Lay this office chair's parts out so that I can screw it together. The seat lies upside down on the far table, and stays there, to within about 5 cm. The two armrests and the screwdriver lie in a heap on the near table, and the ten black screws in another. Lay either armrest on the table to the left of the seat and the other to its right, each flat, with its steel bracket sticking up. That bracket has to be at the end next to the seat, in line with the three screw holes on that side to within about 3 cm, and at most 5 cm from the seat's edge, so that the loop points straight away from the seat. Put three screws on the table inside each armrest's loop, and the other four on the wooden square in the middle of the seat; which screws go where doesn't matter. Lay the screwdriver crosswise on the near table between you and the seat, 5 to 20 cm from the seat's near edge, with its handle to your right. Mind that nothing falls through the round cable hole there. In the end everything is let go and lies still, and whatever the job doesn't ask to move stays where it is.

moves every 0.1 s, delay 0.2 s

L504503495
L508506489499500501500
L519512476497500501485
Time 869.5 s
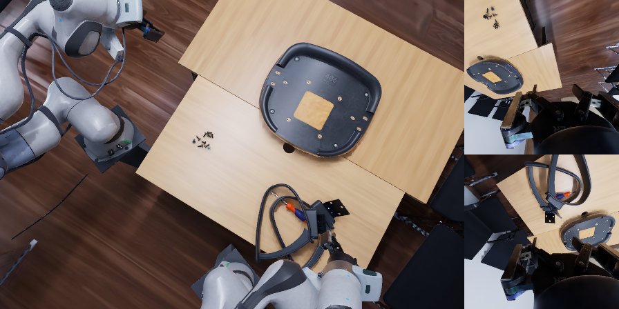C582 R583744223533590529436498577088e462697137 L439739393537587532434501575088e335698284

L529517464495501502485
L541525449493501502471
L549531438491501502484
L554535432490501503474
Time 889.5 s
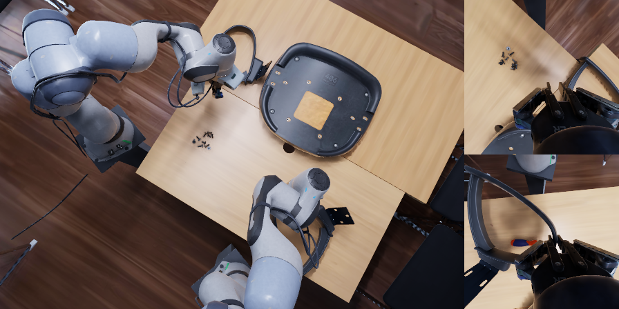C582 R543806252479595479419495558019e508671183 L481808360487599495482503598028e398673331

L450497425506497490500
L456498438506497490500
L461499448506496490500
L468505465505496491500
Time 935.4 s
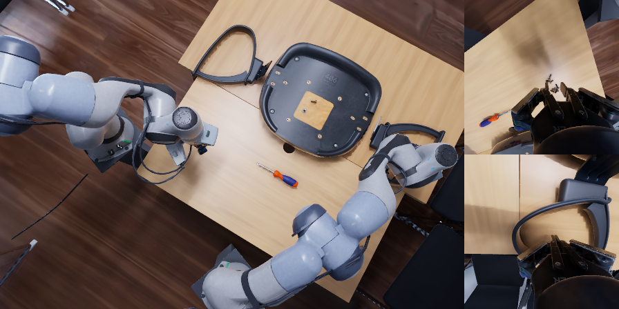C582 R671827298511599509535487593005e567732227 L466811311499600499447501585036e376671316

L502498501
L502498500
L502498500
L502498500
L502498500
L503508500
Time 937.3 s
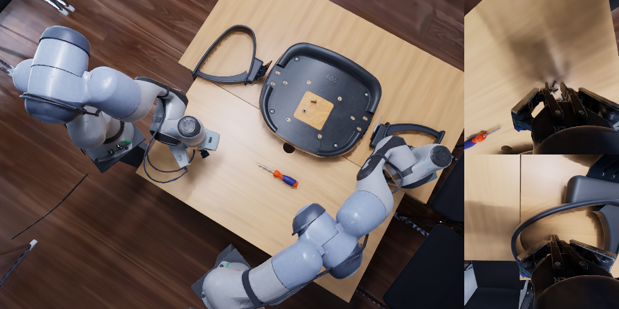C582 R670833297510599508535489593011e568735228 L467832311500600500448500585036e403674323

R504493503 L503508503
R504486503 L503507503
R498469503501499498500 L503505502500499500464
R491453503500497499500 L502503501500499500464
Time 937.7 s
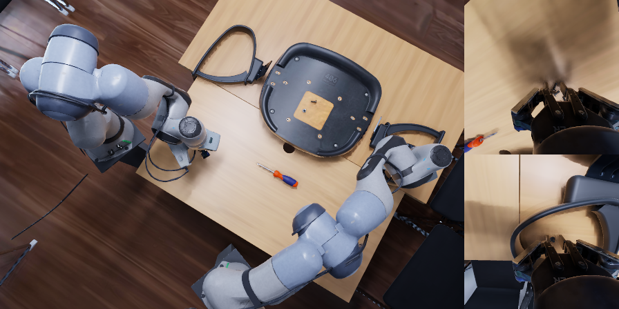C582 R671833297510599508535489593029e568735228 L467835311500600500448500585036e407675325

R468444503499489499500 L501503500499499500467
R445440501497483500500 L499504499499500501483
R420446499495476500500 L499505498499500501487
R403452497494471500500 L499505498499500501487
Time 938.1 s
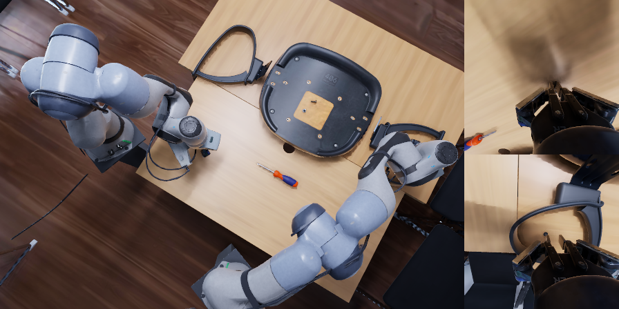C582 R670822301512599510530486594029e565729228 L468835312500600501447500585014e407675326

R393459495493468499500 L499502498499500501487
R388465493493466499500 L499500498
R387471493494465498500 L499492498
R388474492495464498500 L499484499
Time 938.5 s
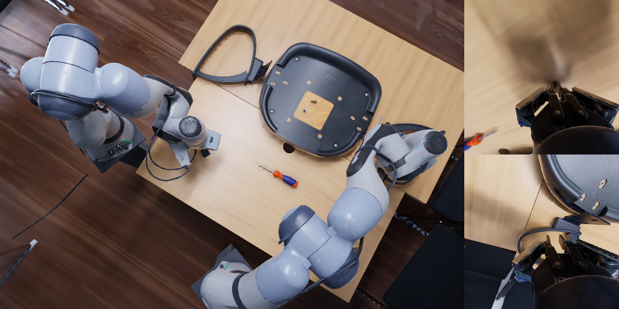C582 R648808305509599509504491600029e553708226 L468835312500600501447500585014e407675326

R389480493495464498500 L501470508499496501490
R390484493495463497500 L503457520500492501490
R392489494496463497500 L508456546501481500490
R393492495496463496500 L511460565502472499490
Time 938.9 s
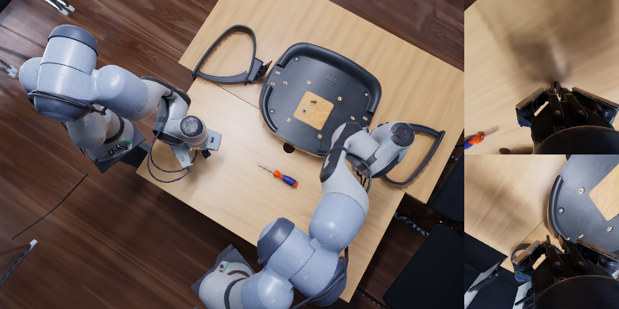C582 R618801307505600507470495595029e540692220 L469833311499600498445501584014e405675325

R395494496497462496500 L514470583501463500490
R396495496497462496500 L515480593500456501490
R398495496498462496500 L518488596499453501490
R399495496498462496500 L520494596499452501490
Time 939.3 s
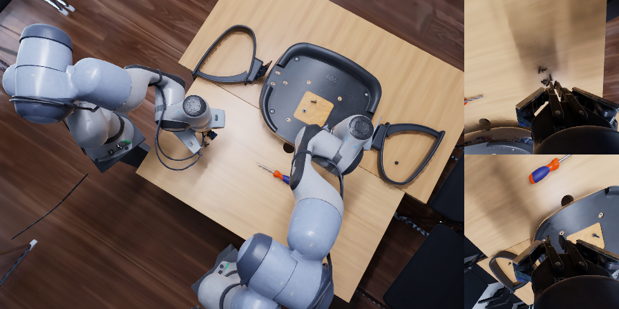C582 R587800309503600505439498579029e529683214 L473823329501600501424500565014e395672324

R401495497498462496500 L522498594498452502490
R402494497498462496500 L524501592497452502490
R403495498499462496500 L526502592497452502490
R404496497499462496500 L527501593497453502490
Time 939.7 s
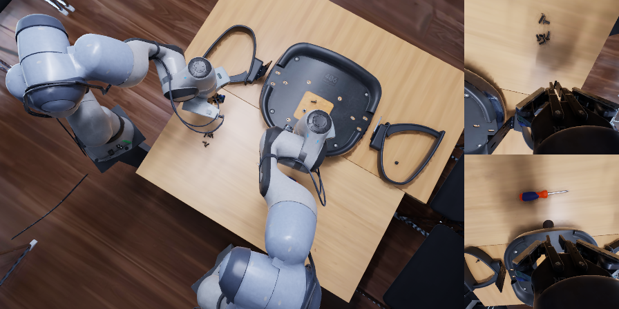C582 R556800311500600503415499552029e521679210 L479819359502600502402502521014e398673331

R405499497499462496500 L526500591497455502490
R406500497500462496500 L526499588497456502490
R407503497500462496500 L523503577498461502490
R408505498500462496500 L521506567498466502490
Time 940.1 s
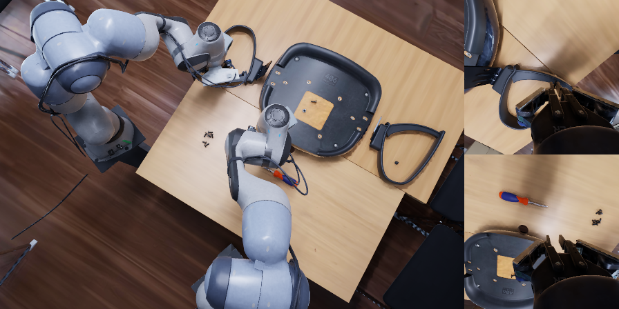C582 R526800314498600501402498519029e514678209 L485817387502600501404503472014e405677342

R411508500500462496500 L516519547498476502490
R412511502500463497500 L512529531497484502490
R421514504500466497500 L507530516497491502490
R428514508500469498500 L505527507498495501490
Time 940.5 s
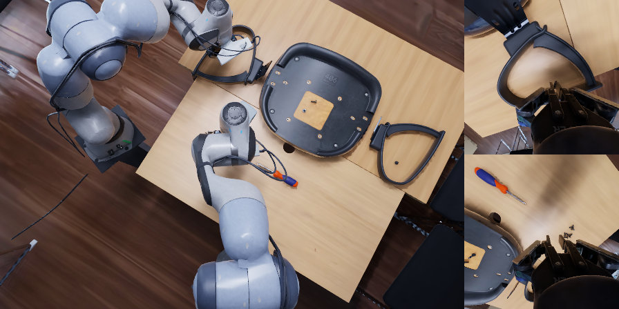C582 R497801314498600500401498483029e509678211 L490819407502600502419502442014e413682351

R444517510501475498500 L504516504
R456520510501479498500 L503507503
R473521508501486498500 L502500502
R484521507501490499500 L502498502
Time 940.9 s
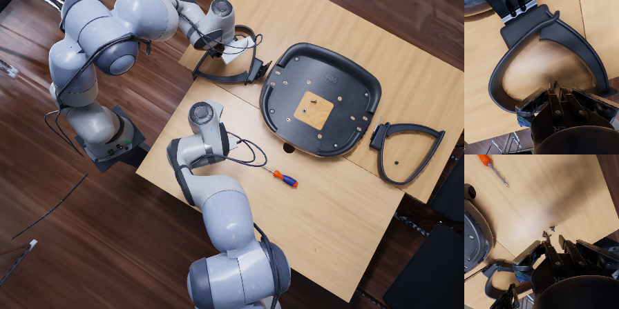C582 R476805314498600499410498457029e506680215 L491827409500600500422500437014e418687356

R491514506502493499500 L502498502
R494508505503495498500 L501498502
R496502504503495498500 L501498502
R496499504503496498500 L501498502
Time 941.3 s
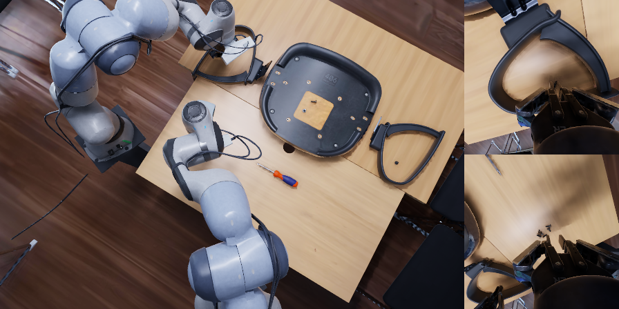C582 R472811315498600497413497452029e505683220 L491828409500600500422500437014e418687356

R496499503503496498500 L501498501
R496499503503496498500 L501498501
R496500502503496498500
R496500502503496498500
R496500502503496498500
R496500502503496498500
R496500502503496498500
R495500501502497498500
R496501499
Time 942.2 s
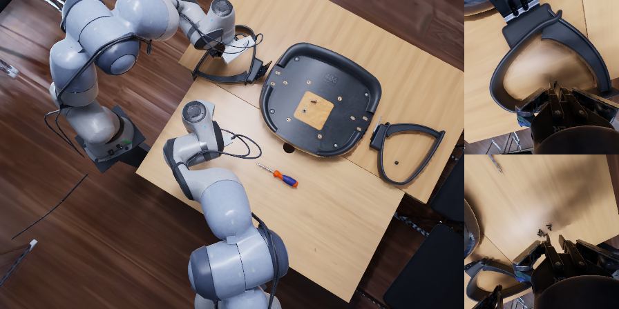C582 R472811316499600498413498450029e505683221 L492827410500600501423501437014e418687356

R498501498
R499501499
hold
R500502499
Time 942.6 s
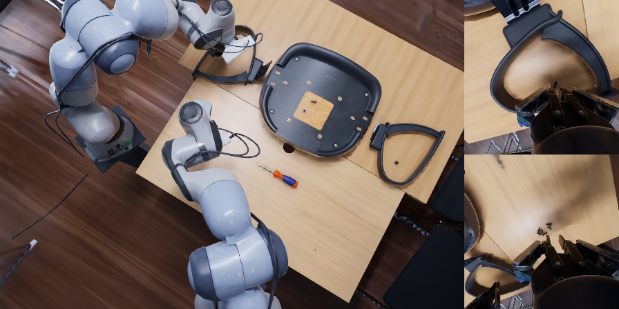C582 R471811316500600499415499448029e505683221 L492827410501600500423501437014e418687356

R500502499
R500501499
R500501499
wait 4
R501511497 L500507501
R503521495 L500514500
R505529493500501500505 L500519500
R508534492500501501505 L500522501
